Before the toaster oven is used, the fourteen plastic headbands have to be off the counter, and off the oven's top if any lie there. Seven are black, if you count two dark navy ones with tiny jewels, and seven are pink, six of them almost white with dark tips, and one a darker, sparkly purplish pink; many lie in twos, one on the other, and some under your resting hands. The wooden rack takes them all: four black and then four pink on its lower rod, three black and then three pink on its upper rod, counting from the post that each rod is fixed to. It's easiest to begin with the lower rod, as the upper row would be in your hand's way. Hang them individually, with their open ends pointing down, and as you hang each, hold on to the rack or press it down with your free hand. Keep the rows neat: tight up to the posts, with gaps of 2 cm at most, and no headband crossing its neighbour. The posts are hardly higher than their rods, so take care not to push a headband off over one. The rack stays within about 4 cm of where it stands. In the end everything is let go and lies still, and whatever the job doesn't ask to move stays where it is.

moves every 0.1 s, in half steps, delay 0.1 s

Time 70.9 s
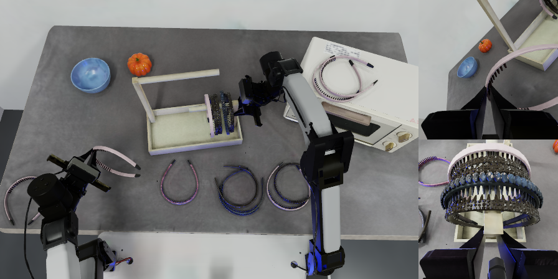C568 R521711357436576491487501599015 L424691321514538591568563463005

L599450539553556543495
L601448534558556542495
L602450528559554543495
L606454523562552542495
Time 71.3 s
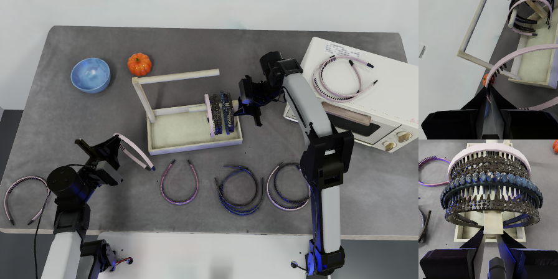C568 R521711357436576491487501599015 L442685328541518590534588466005

L609456520565550539495
L609460520568548537495
L613464527569548534495
L615470534570548532495
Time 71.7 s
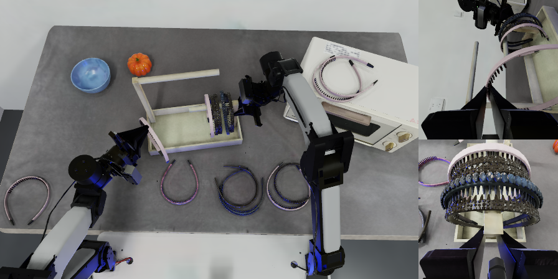C568 R521711357436576491487501599015 L460681333563504578507599489005

L614494538565544526495
L609514539558542522495
L597536530551536517495
L588546521548532514495
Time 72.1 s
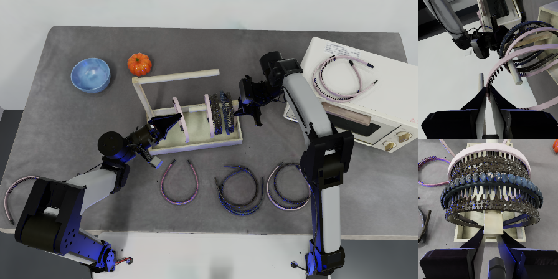C568 R521711357436576491487501599015 L484683343585492552491595530005

L571550509539526511495
L559544501531520508495
L539530496522512503495
L528522497512508502495
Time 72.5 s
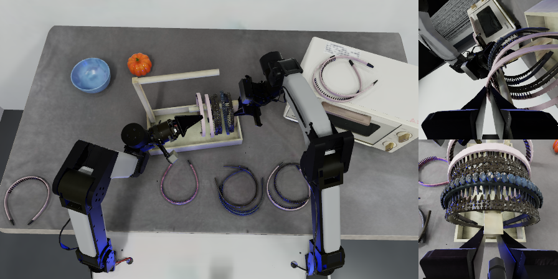C568 R521711357436576491487501599015 L498693346593489536490585551005

L514510496506504500495
L506504496
L502502494
L501502496
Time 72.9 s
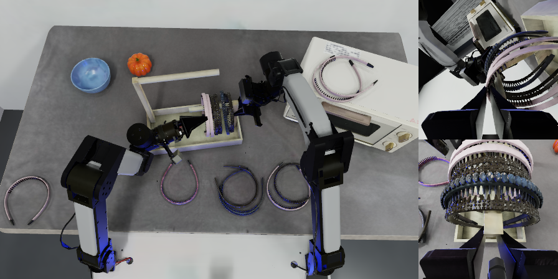C568 R521711357436576491487501599015 L500694346593488534491583555005

L501502496
L501504496
L501504496
hold
hold
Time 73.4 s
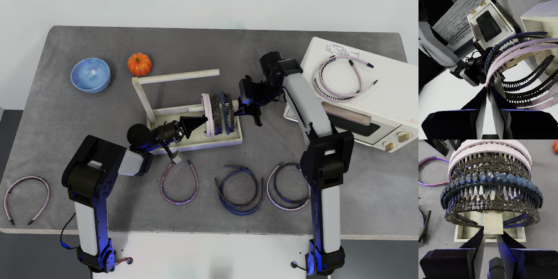C568 R521711357436576491487501599015 L500695346593488533491583555005

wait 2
L497500503496500499495
L496498507492500499495
L494498511490500499495
L491498514488500498495
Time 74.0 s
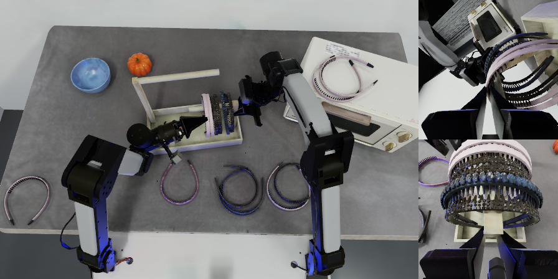C568 R521711357436576491487501599015 L500695346594488533492584553005

L495498509492500499518
L496500505496498499518
L499500502498500499513
hold
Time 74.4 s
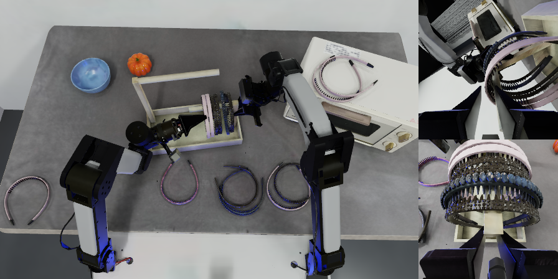C568 R521711357436576491487501599015 L499695347593489534492586550020

hold
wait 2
L488502498
L477504494
L455502489498498499500
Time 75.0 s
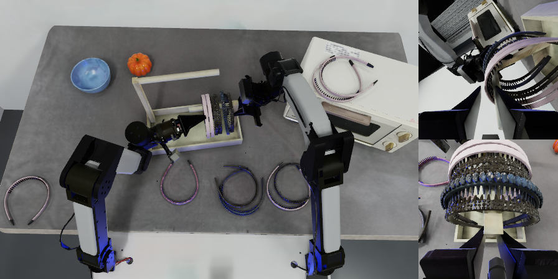C568 R521711357436576491487501599015 L498695347593489534492587549021

L439498482498496499500
L417492485480486497500
L404488491463478496500
L398494491446468492500
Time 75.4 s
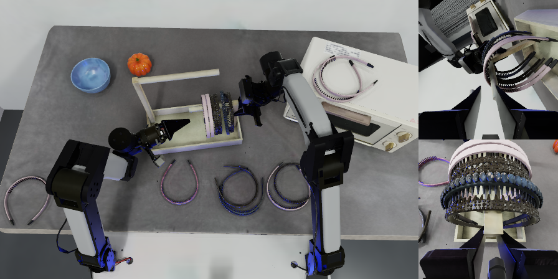C568 R521711357436576491487501599015 L485695344591492541490591541021

L395508486436464489500
L396520484431458485500
L398526483431454485500
L401532482434452484500
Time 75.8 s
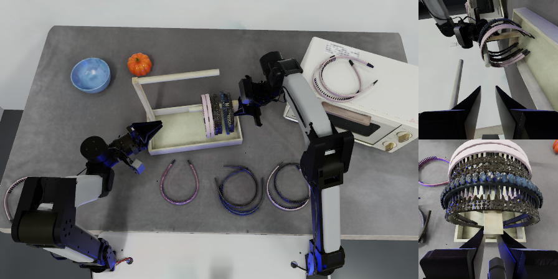C568 R521711357436576491487501599015 L467695342580503560490599507021

L399536479434450482500
L401534475437448479500
L402528471440448478500
L403526468442446478500
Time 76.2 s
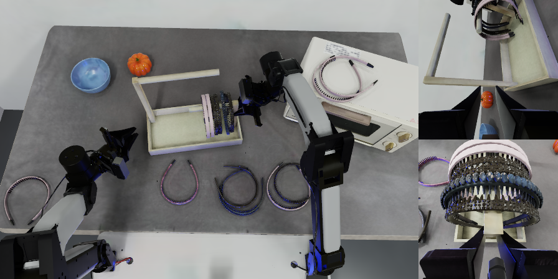C568 R521711357436576491487501599015 L448699338559523577505595468021

L405524464442444478500
L406524458441444480500
L406524454443442481500
L410522449445442482500
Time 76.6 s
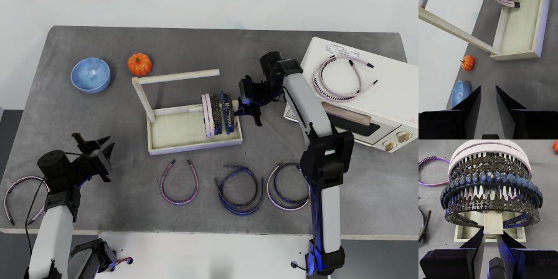C568 R521711357436576491487501599015 L427703330531549582536573442021

L410518447446442480500
L413512446448442480500
L414510442447442482500
L417508439447442482500
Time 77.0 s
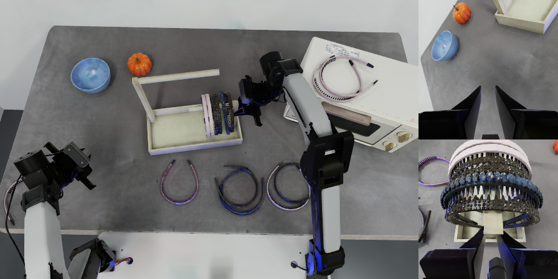C568 R521711357436576491487501599015 L409706321509573568567546441021

L418504437448442480500
L420502435448442480500
L420502435449444483500
L419502433449444483500
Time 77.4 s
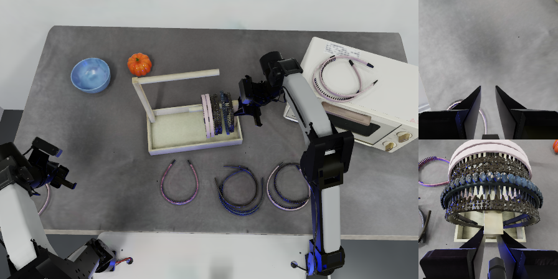C568 R521711357436576491487501599015 L393707310498592540590519460021

L417504432449444483500
L429510434453448484500
L441514436456454485500
L465528454472470491500
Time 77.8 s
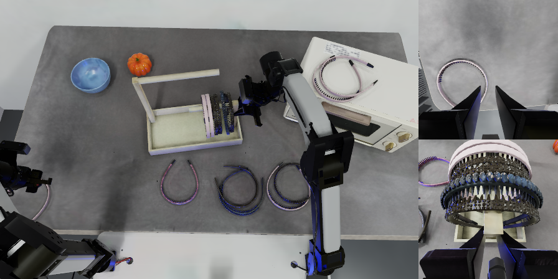C568 R521711357436576491487501599015 L377709298500600508600501491021

L482538473482484496500
L495536490494494498500
L496530499
L497514503
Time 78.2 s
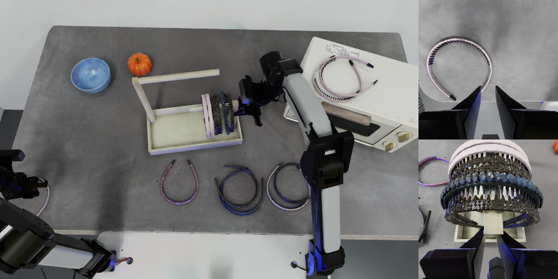C568 R521711357436576491487501599015 L374716293504600496600496503021

L497504503
L497498503
L499498502
L499496504
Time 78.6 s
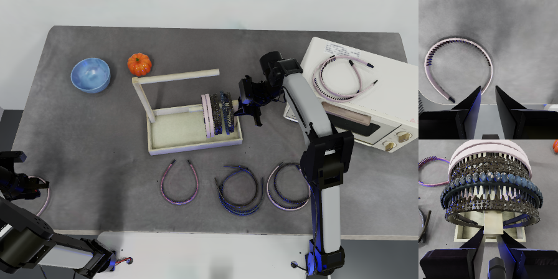C568 R521711357436576491487501599015 L374717293503600497600497503021

L499496504
L499496504
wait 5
L506510502501500503500
L509520505
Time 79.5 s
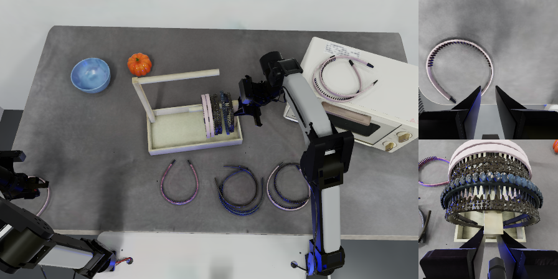C568 R521711357436576491487501599015 L374717293503600497600497503021

L512542508503498505500
L512560508503496505500
L504558506501496504500
L496546505
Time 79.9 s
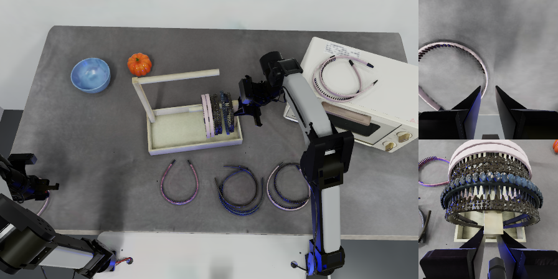C568 R521711357436576491487501599015 L377725294502600498600498502021

L495532503
L496526499
L496514499499498502478
L496506499499498502478
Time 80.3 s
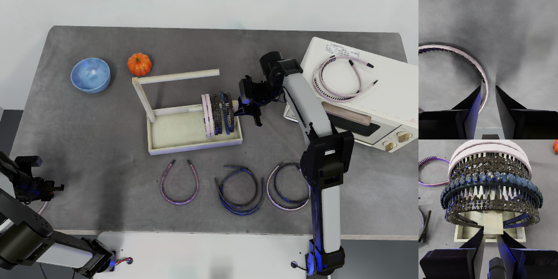C568 R521711357436576491487501599015 L377731294501600499600499503015

L499502497499498502491
L499502497
L499502497
L499502497
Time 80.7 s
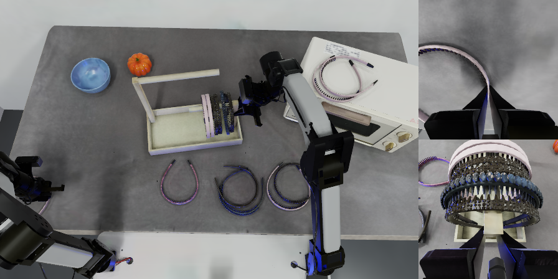C568 R521711357436576491487501599015 L377731294501600499600499503002

L499494497
L499486497
L499462497
L501444498
L501436496
L504438495
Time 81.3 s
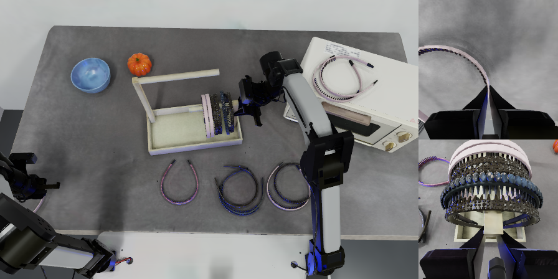C568 R521711357436576491487501599015 L376724295499600500600501503002

L504454493
L506470494
L506486496
L503494499
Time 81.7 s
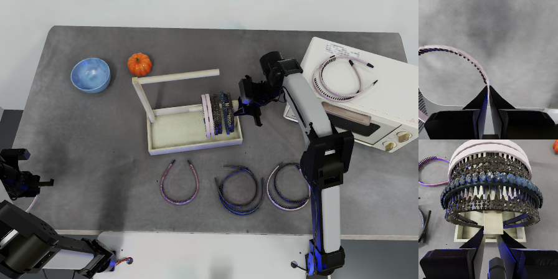C568 R521711357436576491487501599015 L376716295500600500600500504002

hold
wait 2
L509496503503502499498
L520494509507504498499
L546488522517510493499
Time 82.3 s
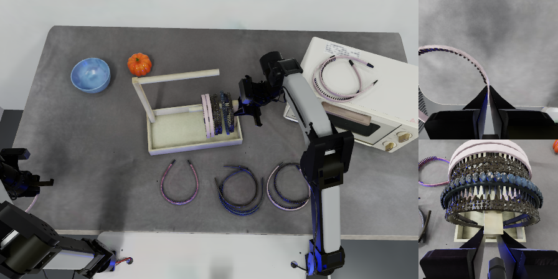C568 R521711357436576491487501599015 L377715295500600500600500503002

L567482533527514490499
L595476544538520487499
L610472549545526485499
L617468554548528482499
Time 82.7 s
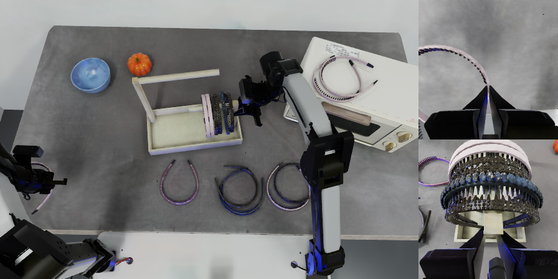C568 R521711357436576491487501599015 L391712300506598517600495492002

L614466555549528480499
L613466553549528480499
L612466550549528480499
L610466549547528478499
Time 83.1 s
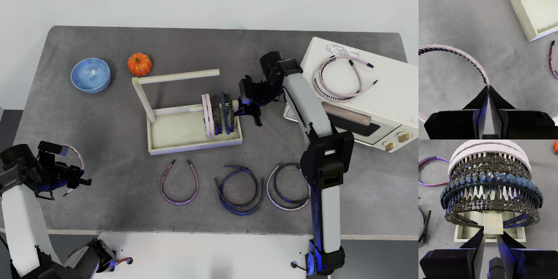C568 R521711357436576491487501599015 L413706309522588542595490471002

L609466547548530476499
L609466545549532474499
L609464545547534472499
L609464541548536470499
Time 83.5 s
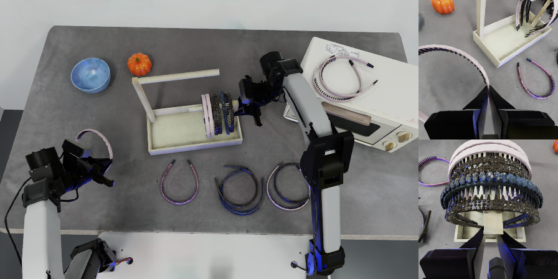C568 R521711357436576491487501599015 L434702316545569557585487450002

L608464536548536470499
L602464530544536470499
L596464528541536472499
L585468522538534475499
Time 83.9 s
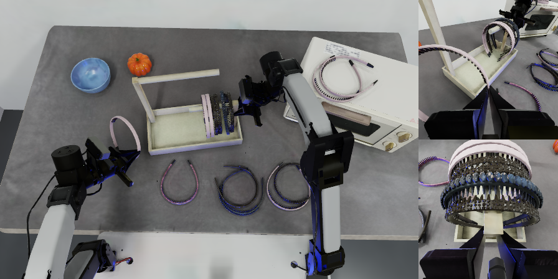C568 R521711357436576491487501599015 L454699321569543558568487428002

L579470516537532477499
L577470517533530477499
L576470519530532479499
L580478533527534477499
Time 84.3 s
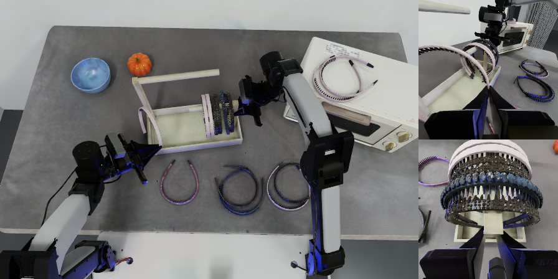C568 R521711357436576491487501599015 L470696324585523547550492414002

L584486545523536476499
L587508550518534479499
L587530550513534481499
L573544533508528484499
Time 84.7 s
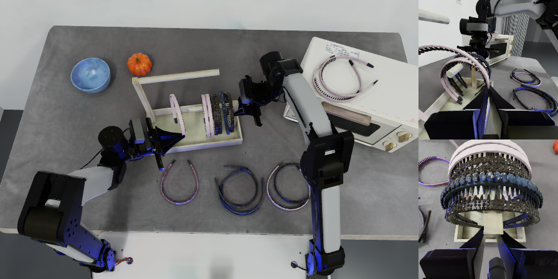C568 R521711357436576491487501599015 L484697333595508531531495405002

L559548518506524487499
L540532505505516491499
L527520501504508495499
L513508500
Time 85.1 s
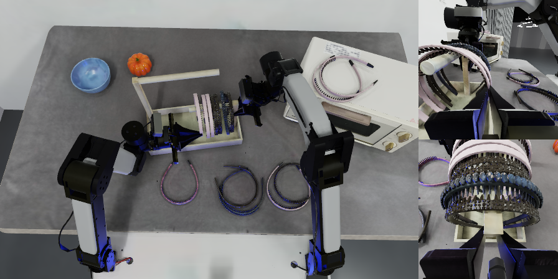C568 R521711357436576491487501599015 L497707338599500515515495401002

L504504499
hold
hold
hold
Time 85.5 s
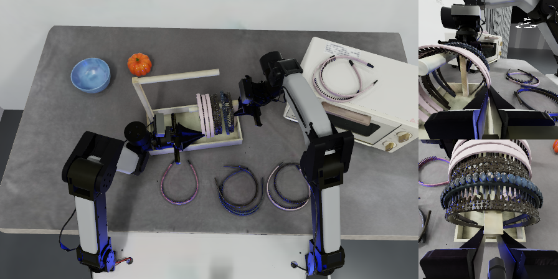C568 R521711357436576491487501599015 L498708338599499513513495401002

L498502499502498501514
L498502499502498501514
L499500502502498501510
hold
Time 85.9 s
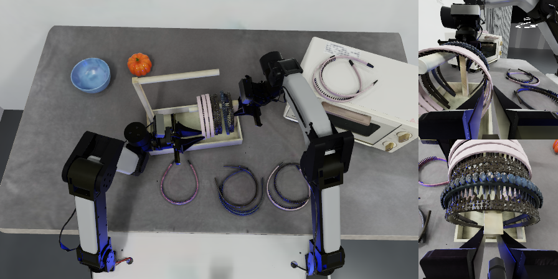C568 R521711357436576491487501599015 L498708338599499514514495401013

hold
hold
hold
L488500498
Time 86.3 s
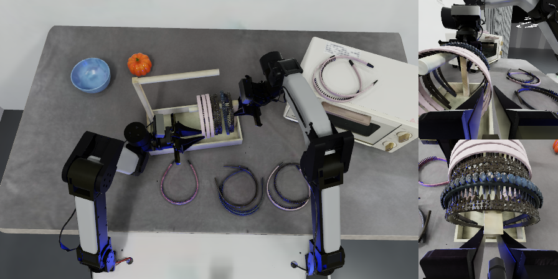C568 R521711357436576491487501599015 L498708338599499514514496401014

L478502497
L459500497
L448496493
L457482496513496504500
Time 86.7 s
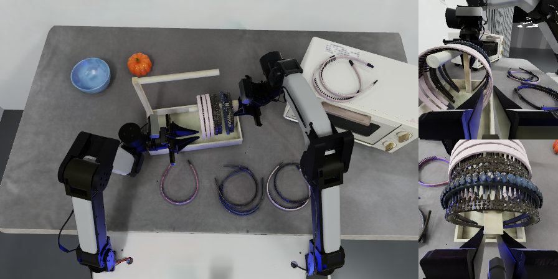C568 R521711357436576491487501599015 L492708338599499516516496401014

L475468500522490509500
L497462503535486522500
L508466507542480531500
L511480497544482540508
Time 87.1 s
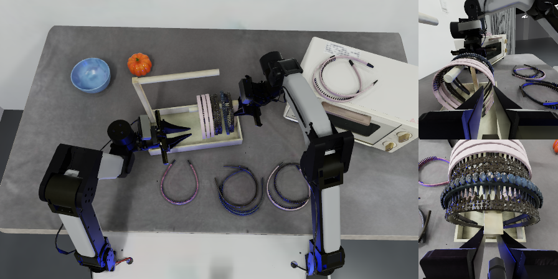C568 R521711357436576491487501599015 L489701338597504523522514403014

L509494492542484544508
L500508481542490552500
L495514471541496560500
L486524460540504568500
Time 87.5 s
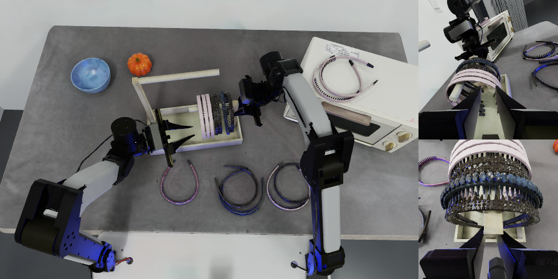C568 R521711357436576491487501599015 L490697335591523535521547415021

L480530453539510572500
L473536447534520575500
L468536445530528575500
L462534443526536574500
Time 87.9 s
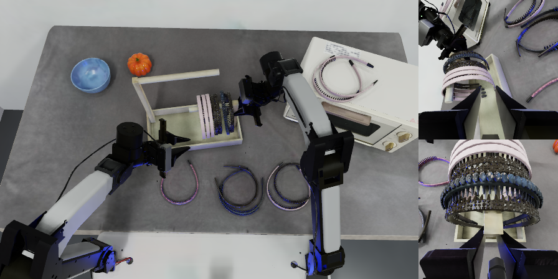C568 R521711357436576491487501599015 L487700328579548539494568427021

L458530442520540572500
L456524447515546570500
L457520452509550568500
L459516459502554564500
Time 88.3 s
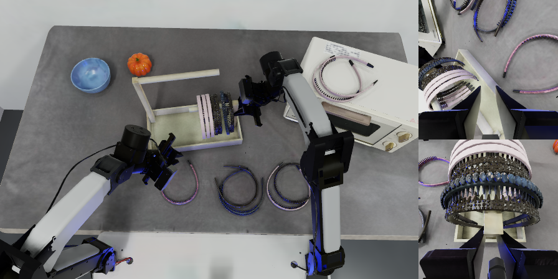C568 R521711357436576491487501599015 L480705319558575531447564445021

L460514461498558563500
L462508468492562561500
L463506471487562559500
L465506473483560551500
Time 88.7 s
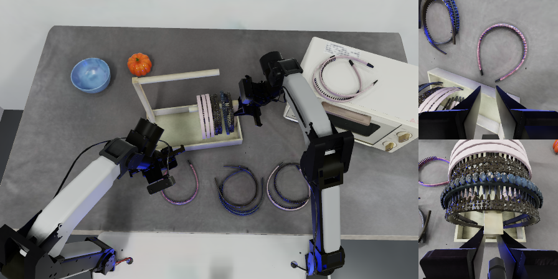C568 R521711357436576491487501599015 L473706313529595514408531475022

L465506473480560546500
L470522477484546535500
L477538480485534525500
L488540485491518514500
